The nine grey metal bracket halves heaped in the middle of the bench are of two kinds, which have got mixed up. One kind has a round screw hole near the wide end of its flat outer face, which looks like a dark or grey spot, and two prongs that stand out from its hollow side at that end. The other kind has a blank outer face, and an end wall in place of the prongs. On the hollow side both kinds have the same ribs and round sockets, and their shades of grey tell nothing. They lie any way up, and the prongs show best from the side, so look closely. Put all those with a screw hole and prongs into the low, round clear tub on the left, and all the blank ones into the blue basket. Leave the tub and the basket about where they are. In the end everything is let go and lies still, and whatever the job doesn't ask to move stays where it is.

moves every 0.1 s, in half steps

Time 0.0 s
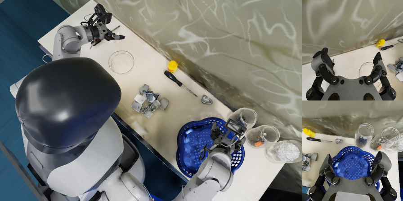C573 R582730289540555573587502451121e513747197 L464734413583530547550498414121e388757322

R473512508496492501460 L508512475500510508460
R449522517492484500460 L516526448501520515460
R431530521491478502460e498476454 L521528439500524516460
R431532521491478502477e503466445 L518528443498524516476
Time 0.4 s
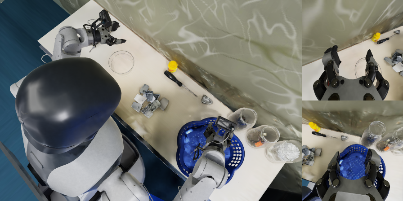C573 R572734292531558575592502461074e513745193 L466738404585538536539501408074e384757322

R435536515485478501489 L517526446500522516488
R456522510492486500500 L510518467502514511500e462490514
R456520512494486501500e509472471 L511516463500514510500e457488517
R443526517492482500500e514464466 L513524454498518516500
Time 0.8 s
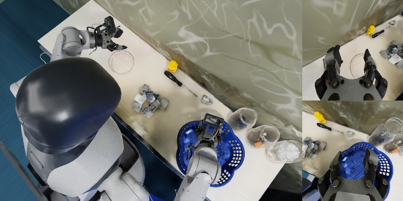C573 R562738295522562575596500472067e513741188 L469742396585545526528504404067e377755325

R432534517487478501500 L518528443500522516500
R456522510492486500500 L511516463502514511500
R456520512494486501500 L511518463500516510500e461482526
R443524515492482500500e520470484 L515522454499520514500e452476536
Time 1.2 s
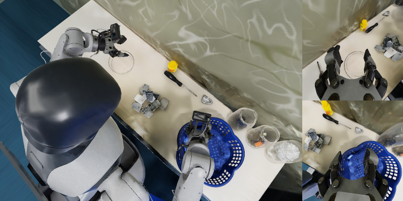C573 R551743299513566574599500483067e515738185 L471746388584552516515506401067e372753329

R431528521489478502500e528464486 L515530446500522518500
R459520509492486500500 L508520465500514510500
R458518513494486501500 L511516463500514508500e473480527
R444524518492482500500 L513522454501518513500e470472542
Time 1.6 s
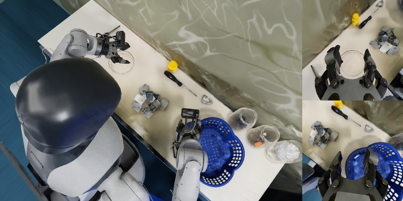C573 R540748302504571571600500494067e519734184 L474750380580559507504507400067e367749334

R431528521490478500500e528482511 L515530444500524516500
R458514513494486499500e524478504 L511518463500516510500
R460514511494486499500 L510516467500514510500e487476538
R447522516492482500500 L513522456501518515500e486468550
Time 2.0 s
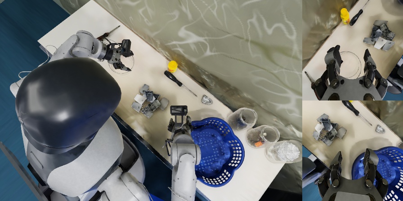C573 R530753304496575566600500506067e523732186 L476754371575566497491506401067e365745341

R431526521491478502500 L515528446500522516500
R455514516496486501500e518498519 L510518465500514510500
R459512517496486501500e520494519 L509518469500514510500e499474541
R458518515494486499500 L511520463501516513500e501468549
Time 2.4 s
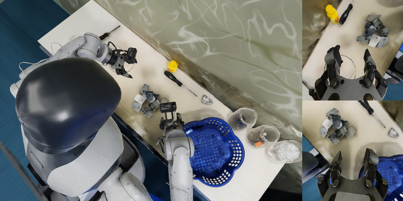C573 R520757308488578562599501517067e526733191 L478758363569572489479505402067e365741349

R456518514494486501500 L509522463501516513500
R462514514496488501500 L507516469500514510500
R474508512498490501500e517494516 L506512477500510508500e505478532
R479508509498492501500e520486511 L507510481501508506500e500472535
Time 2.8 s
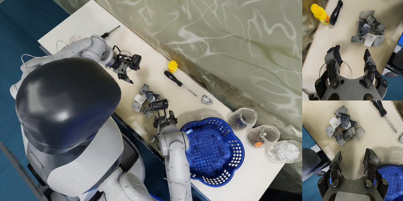C573 R512760310482579558597503525067e528734196 L480761357563576483470503405067e367738356

R488508505 L504512484501508506500
R489506504498496500500 L504510484499506506500
R489504504 L503508486499506504500
R489504504498496500500e513488507 L503508486499506504500e501478523
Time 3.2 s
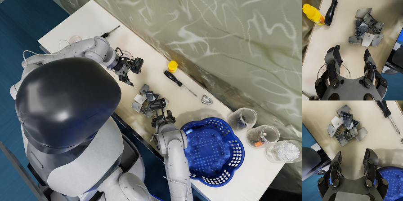C573 R509761311481580557596503528067e529734197 L481762354560578480466502406067e368736359

R489506504e517484508 L503508488499504504500e500474527
R493504504498496500500 L502508492501504504500
R495504503 L502506490501504504500
L501504496
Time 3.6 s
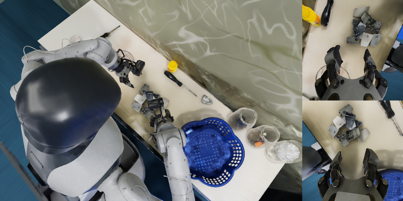C573 R508762311480580556595504530067e531732199 L481763352557579479464502407067e369733362

Le498490508
Le496490507
hold
hold
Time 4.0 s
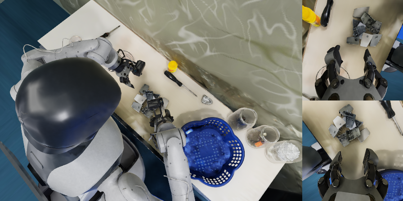C573 R508762311480580556595504530067e531732199 L481763352557580479463502407067e369732363

hold
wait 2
R510498482493492496500 L506504493506514501478
R522496466487486495500 L513506487511528505478
R538492453483484492500 L520504486513532507486
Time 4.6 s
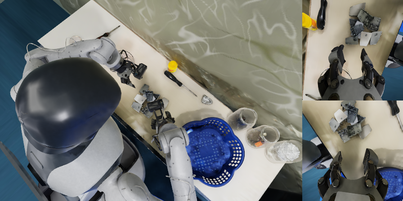C573 R509762307477584549593504537067e533729198 L482765350552582476452505413047e374732365

R543492447480482489500e531440483 L522502487513532507500e550478539
R546492443478480487500e531434483 L522502487513534505500e548468542
R549492442478480487500 L519504490515534506500
R540492452482484490500 L519504488513532507500
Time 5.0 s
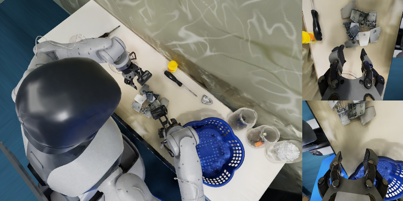C573 R516761295477592532586504550067e537719195 L485766348541587473432510427046e384728372

R532494462485488492500 L520504484513532507500e555474527
R517496481493494496500e512462491 L522504487513532505500e554466531
R508498494e512460491 L519504488515534506500
R507498496 L519504488515534508500
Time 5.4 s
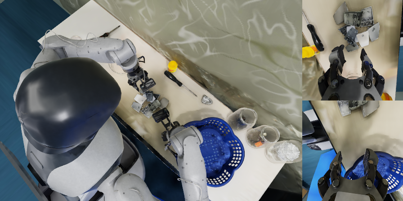C573 R519760292478594527584504554067e539714194 L489767345530591473416512447046e395723376

L520502484513534507500
L522502487513532505500e557458520
Re505478495 L520504486513532505500e557450522
Re505474495 L511502496511520505500
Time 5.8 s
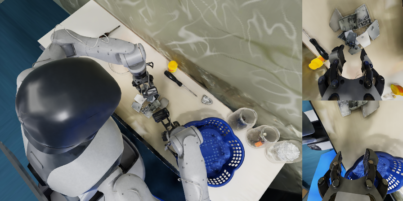C573 R519760292478594527584504553067e540712194 L492768342521595475406512467046e405717379

R504500499 L512502495507518504500
L510504494509520504500
L512502495509520504500
L506500499508512502500e528424519
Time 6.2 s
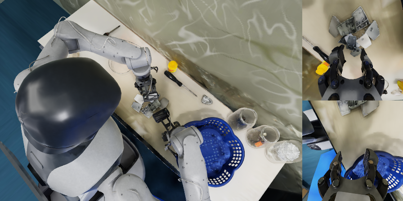C573 R519760292478594527584504553067e540711194 L494769340515596475403510479046e411708381

Re505478495 L505500505510512502500
Re505476495 L507504497507516504500
R505498497 L511502496509518504500
L508502502509516504500
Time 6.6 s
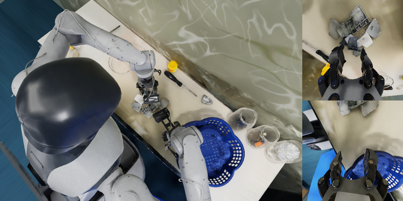C573 R519760292479594527585504553067e541708194 L495769339511597479401509491046e418693382

L505500503506508501500
L501500506
hold
hold
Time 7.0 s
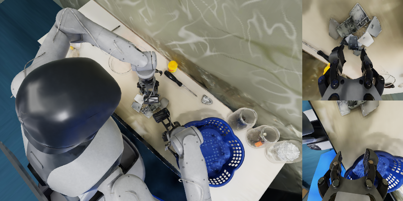C573 R519760292478594527585504553067e541708194 L496769340510598480401509493046e421688382

hold
hold
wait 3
L500516502
L500530500
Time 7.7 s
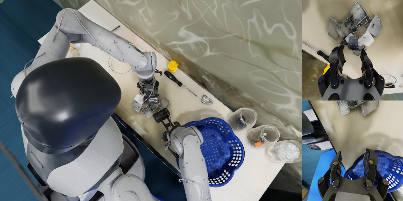C573 R519760292478594527585504553067e541708194 L496771340510598481401509493046e421689382

L499524498
L501518494e514484495
L505518495e518478494
L502520500
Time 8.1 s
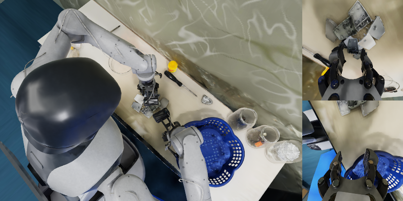C573 R519760292478594527585504553067e541708194 L496775339510598481401509493046e423688381

L502518500
L501514496
L501516496e516480493
L501516494e520472492
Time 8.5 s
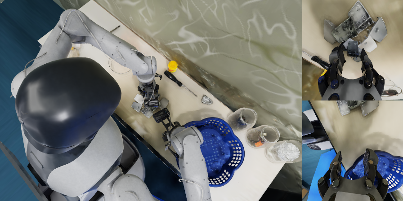C573 R519760292478594527585504553067e541708194 L496778338510597480401509493046e424688381

L501514502
L501508502
L500504500
Le507488496
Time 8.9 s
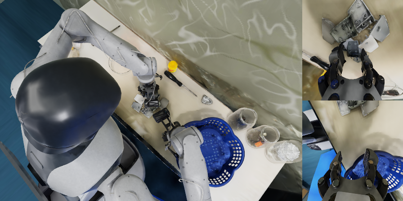C573 R519760292478594527585504553067e541708194 L496780339510598481401509493046e425686380

Le507488496
hold
hold
hold
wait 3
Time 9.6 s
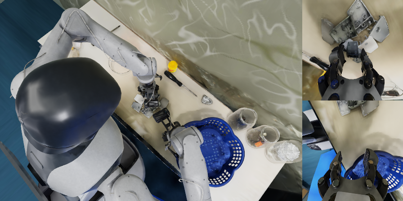C573 R519760292478594527585504553067e541708194 L496780339510598481401509493046e426684380

L502500500500500500460
L502500500500500500460
L500500500500500500467
L498500500500500500469
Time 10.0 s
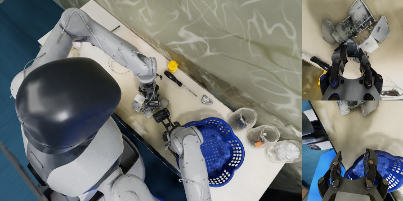C573 R519760292478594527585504553067e541708194 L497779339510598481401509493032e426684380

L498500500500500500469
L498502500500500500469
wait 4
R500500500500500500504 L497474503
L497448505
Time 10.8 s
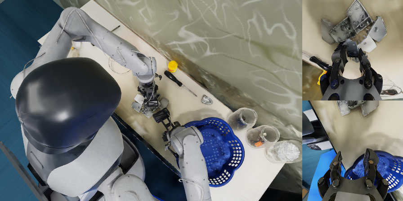C573 R519760292478594527585504553069e541708194 L495777339509598480401508493032e425682380

R492504517 L490436524500490500490
R486508532499498496500 L481438539500480500490e461438507
R483510535 L475450544502478500490e457440506
R476512548499496496500e520510562 L466462548502478500490
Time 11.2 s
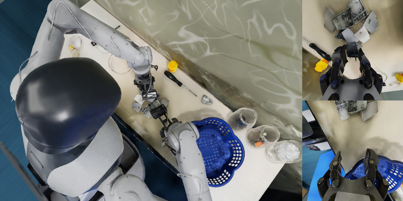C573 R517762297480595526584503554070e543711201 L490767345510598481402507480032e418673382

R474516558497496493500e524508580 L459474552500476500490
R473514561498492491500 L459480554500476502490
R473516563498492491500 L459484554500476502490
R470516565497494493500 L456486555500474500490
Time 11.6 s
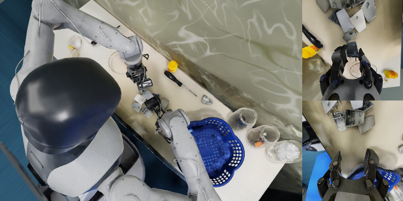C573 R512766308485596524583499556070e546714216 L481764355512598483407505464032e405670384

R469516563497494493500e510492589 L457488553500476500490
R471516561497494493500e509480584 L457490552500476502490
R478514560496494491500 L455492553500474502490
R476512558497496493500 L457494553500476500490
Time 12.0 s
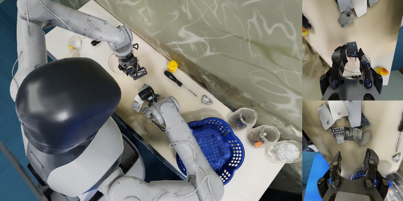C573 R507769320489597521581496559070e547712232 L472763366513598484415503448032e393670384

R480510542499496496500 L460494548500478500490
R487508528e503468540 L468494542500480500490
R492506519499498496500e507456532 L473496535500484500490
R500502516499498494500 L479496528500488500490
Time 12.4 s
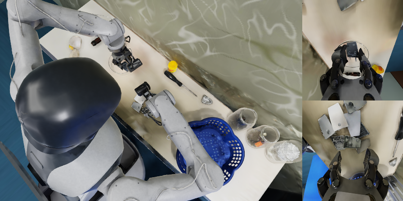C573 R504771325491597520579495561070e547708240 L465763373514598486422502438032e384671384

R497502514 L482496523500490500490
R498502508e503472515 L492494515
Re505462512 L495494513500496500490
R508498502 L495494513500494500490
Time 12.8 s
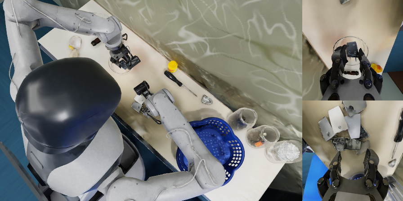C573 R503771326491597520579495561070e548704242 L462763375514598486425501434032e381671383

R505498503 L494496517502494500490
L494496515502494499490
Re502472509 L494496515
Re502466509 L493496513500496500490
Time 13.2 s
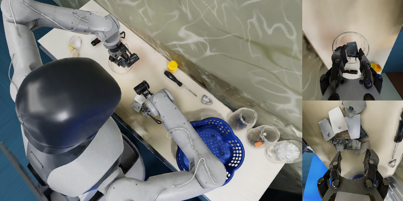C573 R503771326491597520579495561070e548702243 L460763378514598487427501432032e379672383

R506498499 L495496511500496500490
L500494510
L503494507
L503496505
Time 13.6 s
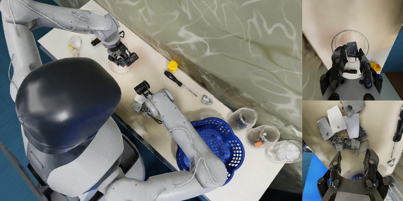C573 R504771326491598520579494561070e548700243 L460763378514598487428501431032e378672383

L503496505
L503496505
L503496505
L503496505
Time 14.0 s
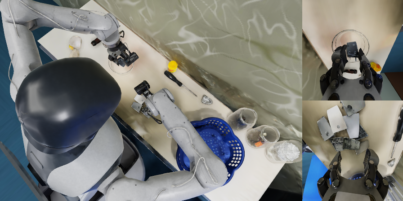C573 R504771326491598520579494561070e548699243 L460763379514598487428501431032e378672383

L501498502
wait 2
R498514500 L502516500
R496530499 L502532499
R496540499 L499548496
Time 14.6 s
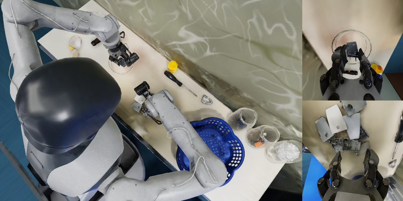C573 R504774327491597521579494561070e548700243 L460766379515598487428502431031e379673383

R495540503 L499552496
R497532503e497504514 L497546497
R497524503e497498512 L497538497
R501514502 L497530497
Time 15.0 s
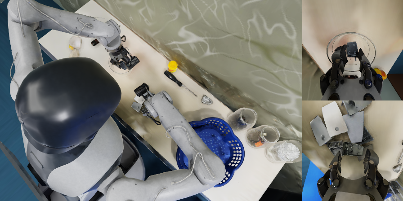C573 R503779327491598520579495561070e547701245 L460774379515598487428502431031e382676384

R501510504 L497526497
R501508504 L499522498
R500508502 L499520498
R500508500 L499512498
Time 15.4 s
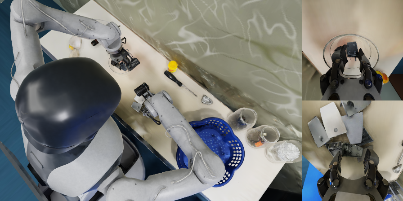C573 R503780328491597521579494561071e547702245 L460778379515598487428502431031e383677384

R500506500 L497512497
R500506498 L499514498
R500506498 L499516498
R500506498 L499514498
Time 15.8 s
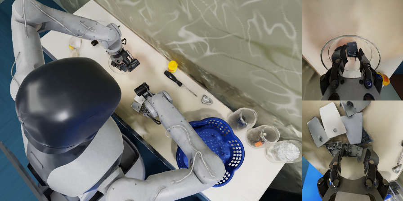C573 R503780328491597521579494561071e547702245 L461780379515598487428502431031e384678385

R499506498 L499510498
R499506498 L497506497
R499506498 L498504500
R499506498 L499502498
R499506498
R499504498 L499502498
R499504498
R499506498
R499506498
R499504498
R499504498
R499506498
R499506498
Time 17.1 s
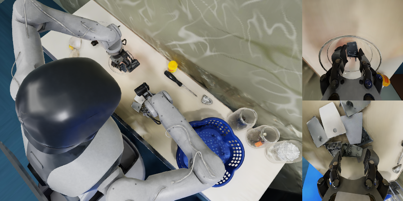C573 R503780328491597521579494561071e547702245 L460781379515598487428502431031e384678385

R499502498498500500460 L500500500500500500517
R499500498498500500460 L500500500500500500517
R498500500498500500460 L500500500500500500514
R500500500500500500460
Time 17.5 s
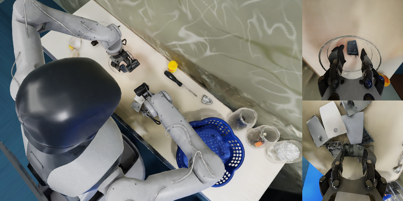C573 R503781328491598520579494561057e547702246 L460781379515598487428502431046e384678385

R500500500500500500460
R500500500500500500460
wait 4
R500472498 L500474500500500500508
R501446494 L500446500500500500508
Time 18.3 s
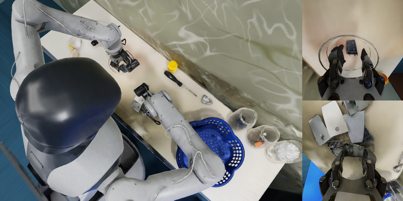C573 R503778327491598519579495561057e548700245 L460778378514598487428501431051e383677384

R520420484502498500490 L508416494502500499505
R536412469500496502490 L515400487
R552432461 L529430464504502499500
R557454460502498500490 L537468447506500501500
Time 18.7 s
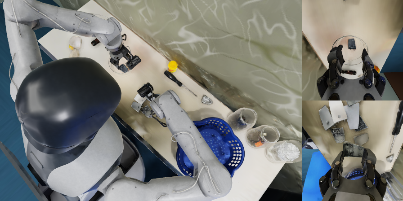C573 R509764320489598518577497563057e550694236 L463764374513598489429502430053e383671383

R553468457 L534490436503502505500
R553474457500500502490e503472435 L535494438503504503500e548500507
R556482454e501474434 L536498436505504503500e552504506
R560486453500498500490 L535504430
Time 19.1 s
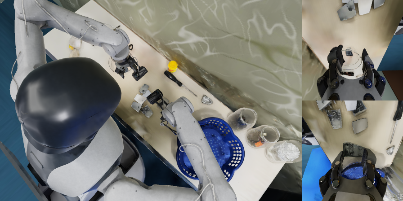C573 R519760311488598517576498565057e551690223 L470763361510599492429502430053e393670384

R557488452498498501490 L535504432503502503500
R557492452 L534504434505502503500
R558494454500500502490 L534504434505504505500
R560496453 L534504434503504505500
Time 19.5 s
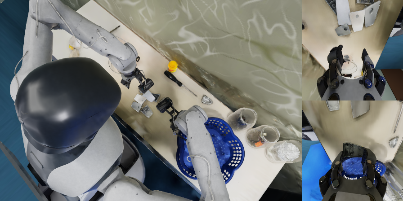C573 R530759301486598515575501567057e549690211 L476765348507600495428501430053e407669383

R560496453500500502490 L538504435503502503500e570514490
R559498452 L537504439503500503500e569520487
R559498452500500502490 L536508435503502503500
R559500452498498501490 L538508435503502503500
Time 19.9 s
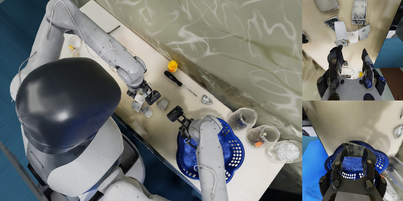C573 R540759292484598514573502568057e546690201 L483766335504600498428501430053e422671380

R560500455 L538508435503502503500
R553508459500500502490 L534512442503500503500
R545514465 L528516451e553524474
R534518471 L523514462501502502500e542522479
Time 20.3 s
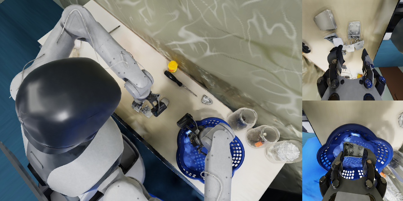C573 R549761285483598513572503569057e544691196 L488768325502600500428501431053e433673375

R524516475498500501490 L519512470
R519512480 L518508476502500500500
R513506489 L511504486
R508510492 L509506490
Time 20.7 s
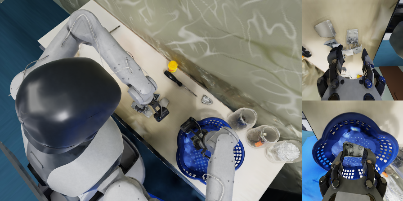C573 R553763281483598512572504569057e543692194 L491771320501600501428501431053e439675371

R508512494 L508510494
R508514494 L506510491502500500500
R505512495500498502490 L507510496
R503512495 L505510495
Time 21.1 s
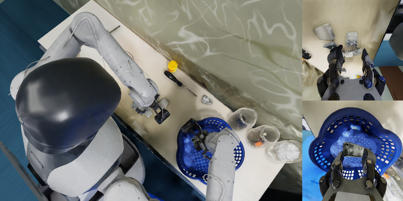C573 R554765280482598512572504570057e543692194 L492773319501600501428501431053e441677370

R505512495 L505512497
R505512495 L505510495
R503506497e500490500 L505506497
Re500490500 L504502501
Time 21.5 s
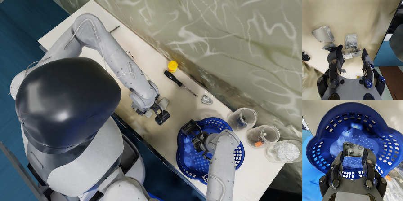C573 R555768279481598512571505570057e543692194 L492774318500600502428501431053e442678369

R504496501 L503500503
R503498503 L503500503
L504500501
L504500501
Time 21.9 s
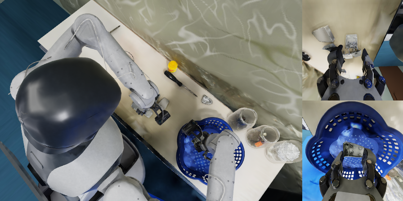C573 R555767279482598512571505570057e543692194 L492774318501600502428502431053e442678369

L504500501
L502500500
hold
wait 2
R500516500 L501514502
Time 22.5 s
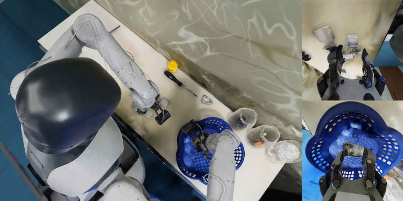C573 R555768279482598512571505570057e543692194 L493775318501600502428502431053e442678369

R500532500 L503526505500502502500
R497530497 L501522504
R495528497 L501520502
R497526497 L502520500500502500500
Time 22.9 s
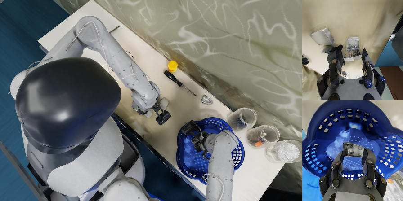C573 R555773280482598512571504570057e544693195 L493779318500600501427501432053e443680368

R497526497 L500522502
R497524497 L500516500
R497520497 L500514500502502500500
R497514497 L500508500
